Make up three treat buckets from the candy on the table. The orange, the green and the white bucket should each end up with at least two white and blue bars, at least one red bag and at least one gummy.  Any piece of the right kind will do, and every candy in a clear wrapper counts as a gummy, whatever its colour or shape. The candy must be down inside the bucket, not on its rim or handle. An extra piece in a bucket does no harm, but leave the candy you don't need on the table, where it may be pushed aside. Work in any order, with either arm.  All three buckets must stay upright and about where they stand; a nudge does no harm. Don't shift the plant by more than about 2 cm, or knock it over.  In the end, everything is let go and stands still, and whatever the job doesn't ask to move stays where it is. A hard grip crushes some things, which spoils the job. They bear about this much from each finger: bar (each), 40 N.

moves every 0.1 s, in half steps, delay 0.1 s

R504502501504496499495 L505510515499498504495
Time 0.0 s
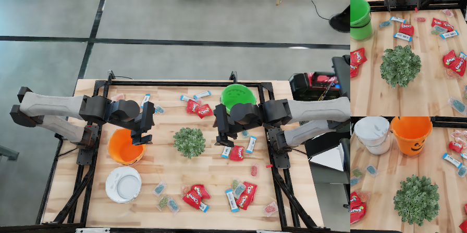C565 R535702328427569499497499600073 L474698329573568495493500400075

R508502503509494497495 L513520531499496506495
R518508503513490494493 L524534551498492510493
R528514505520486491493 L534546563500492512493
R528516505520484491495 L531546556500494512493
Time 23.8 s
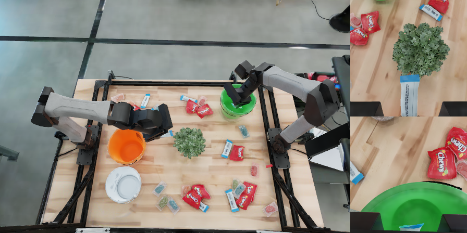C565 R570738379459588478459503591021 L477715332554584511524498403021

R492538499491502503500 L458484452494490499500
R489534502495502505500 L452488449494490499500
R489538504497502506500 L444486435494492499500
R492532501495502503500 L456486452492492499500
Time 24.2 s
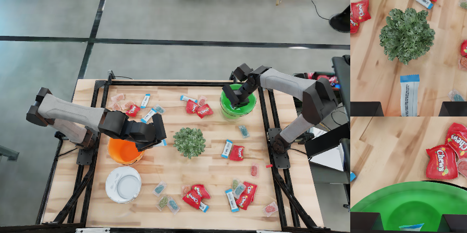C565 R569744380457588479459501591021 L469714320551586509522497403021

R491526505495502503500 L458488452492490499500
R486520508497502506500 L452492449494490501500
R486520512499502506500 L444492435494492501500
R489518506 L456488450492490499500
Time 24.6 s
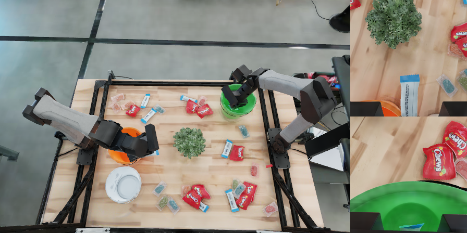C565 R568746382455587481459498591021 L461714310547588508521498402021

R494516501495502503514 L457490454492488499500
R494512499493502503514 L454492451492488501500
R496510497493502503510 L446494438491490503500
R496510497493502503500 L460492450492490501500
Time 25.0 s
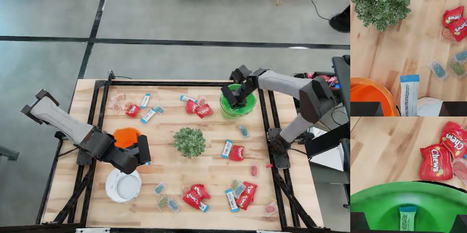C565 R568747383455587482459498591037 L454715302544589508521498402021

R496508497494502501500 L462500453491488503500
R494508497 L460510452495488507500
R494506499 L449518442496490511500
R496502501 L463512455494490509500
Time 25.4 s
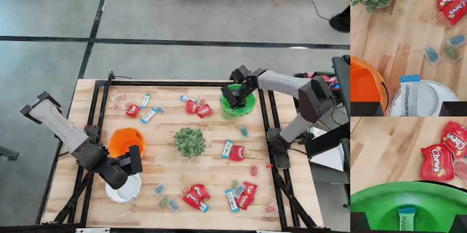C565 R568747382455587480459499591037 L446718294539592508521500402021

R490482510503502505500 L469524466494488511500
R484466520509502508500 L468540476497486518500
R482458523511502508500 L461548479499488520500
R476428530514500511500 L464562488500490522500
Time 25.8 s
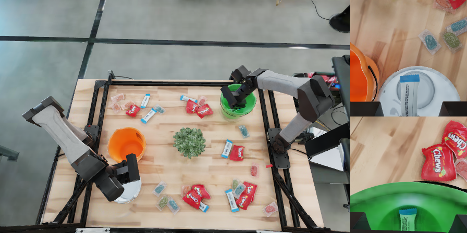C565 R567748382454587480459500591037 L441724289531594511525503403021

R472402534518498513500 L470568495499490520500
R467384539524498516500 L480572497497492520500
R470378523526490515500 L484568497495492515500
R473380501525482510500 L490560496494494511500
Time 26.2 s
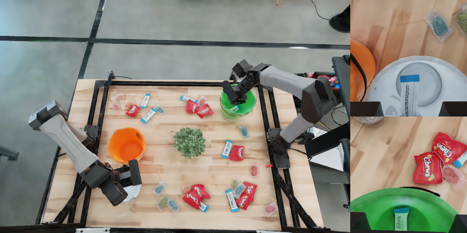C565 R565736385452586483459495591037 L437736288522597513525507404021

R478384488525476506500 L496554499495492507500
R479408494525480506500 L496538501495492505500
R485424479524478502500 L498532500495494503500
R495434457519476495500 L503530496494494501500
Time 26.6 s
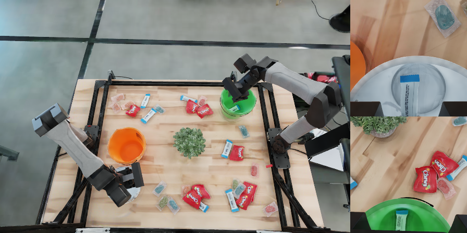C565 R563725381453586482451491587037 L437743287521597512526506404021

R499434437517472493500 L505534495492494499500
R495436459518478499500 L500528500496494501500
R497452457519480497507 L502520498494494501500
R501470447517478495507 L510516492490494498500
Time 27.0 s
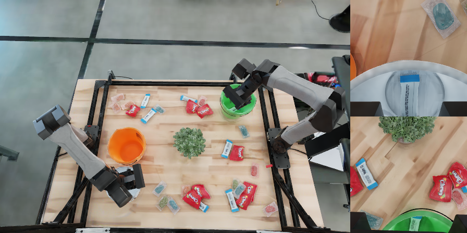C565 R563720371460589478440493580037 L438747286522597510526504404021

R507480428514476490505 L512514488490494496500
R512486441512482492500 L507512493492494499500
R516506442510484488500 L500508498496494501516
R517520440511482486500 L498504502496494501516
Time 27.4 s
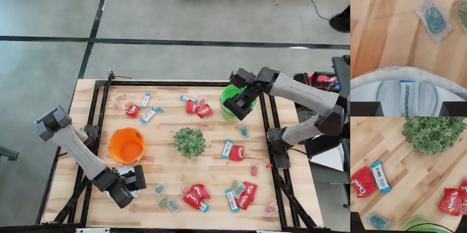C565 R563718360467591476429493570044 L440749284525597507526500403024

R517530428509478483500 L497504504496494501510
R513520448510484490500 L497502504496494501500
R508526455510484490500 L497502504497494504500
R504534454512482492500 L497500504497496504500
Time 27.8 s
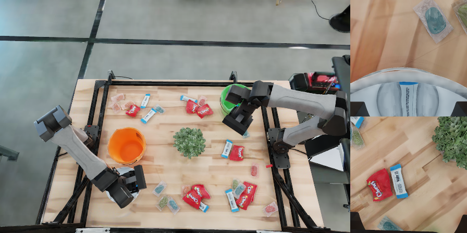C565 R565725348480594474419499559044 L440749284525597507527500404036

R503546446510476490500
R507536463508484489500
R503542470508484489500 L505484495496500497500
R499558471508482489500 L510468488493500495500
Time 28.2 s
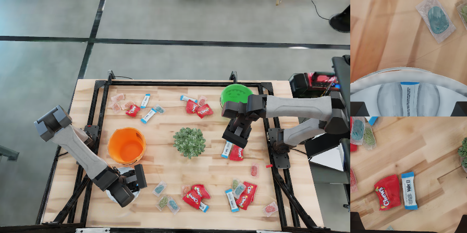C565 R565731340487595473413501549044 L440749284524597506528499404036

R500566465506480487500 L515458482491500492500
R494556477505486493500 L527432476488498488500
R479542490506492503500 L536406468485498483500
R474534497506496509500 L543390463481498478500
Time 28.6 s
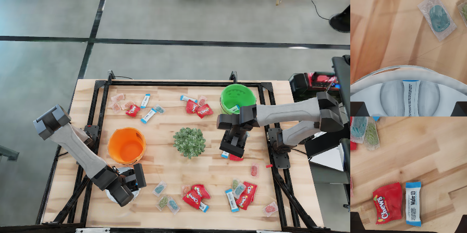C565 R563741335492596473409504541044 L440746284523597506529499404036

R486522498505496505500 L541384477483492481500
R500512500 L535388496489486484500
R502504500 L531390508490482486500
L530414501492486486500
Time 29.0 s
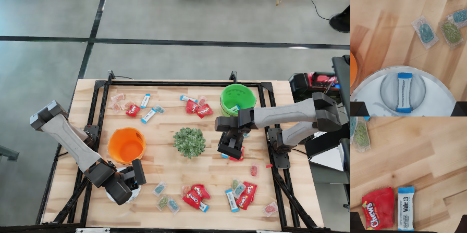C565 R560744335489596474408500540044 L443730284527596503534494406036

L525426521494486487500
L516434546499484492500
L513430567503480492500
L518434550500484490500
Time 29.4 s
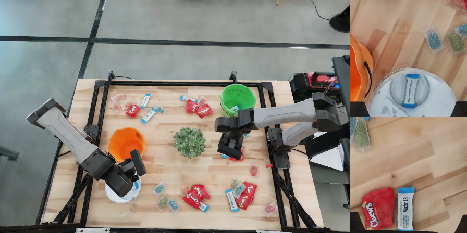C565 R560744335489596475408500539044 L443724290525597506542495409036

L520444550498486487514
L513454563501486492514
L507458578503486494505
L505464564503492494500
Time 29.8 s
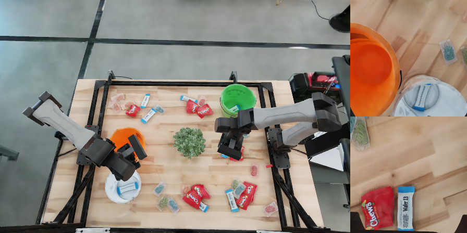C565 R560744335490596476408500539044 L444718300524597510552496415051

L505472564503494494500
L503480574502494498500
L501484587504492501500
L496488570504496501500
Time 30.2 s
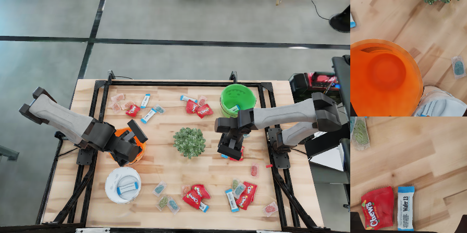C565 R560744335490596476408500539044 L445715312523596513561495421050

L494492566502498500500
L497496573502496500500
L499496585502492500500
L501494565500498500500
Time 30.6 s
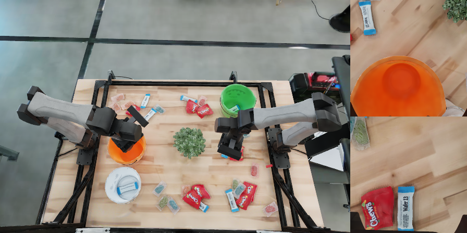C565 R560744335490596476408500539044 L445715325520597515568497427050

L505498564500498498500
L508500568498496498500
L508504581500492498500
L505502564
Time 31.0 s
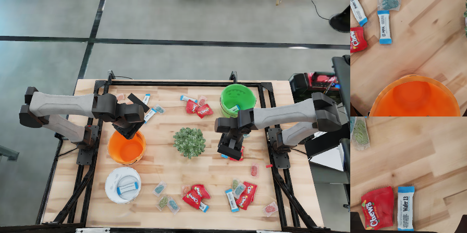C565 R560744335490596476408500539044 L446715339519597516576496435050

L505510562500498502500
L506518568499496504500
L510522581499492504500
L506516556
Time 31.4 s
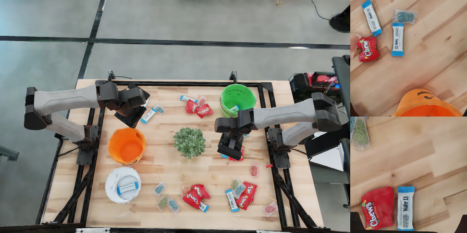C565 R560744335490596476408500539044 L447718351517597517582496442050

L507518554499498504500
L509522563500496502500
L512528579499490504500
L508518556
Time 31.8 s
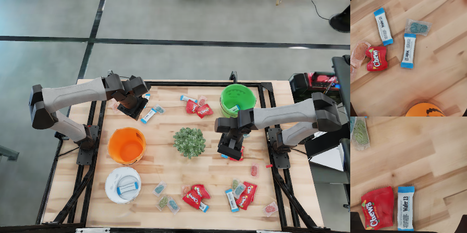C565 R560744335490596476408500539044 L447722361513598516586497449050

L513518555502496502500
L519518564505494497500
L522526581504490499500
L516516560504494501500
